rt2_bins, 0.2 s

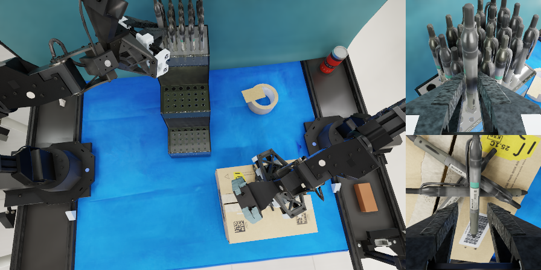R -126 -151 186, -3 10 -99, 95 32 0, 26. L 196 67 411, 68 -65 -35, -69 -72 -1, 8. Camera -146 18 779, 29 -3 -96, -11 -99 0

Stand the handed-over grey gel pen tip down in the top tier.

0 128 128 128 128 128 128 128 128 128 127 128 128 128 255
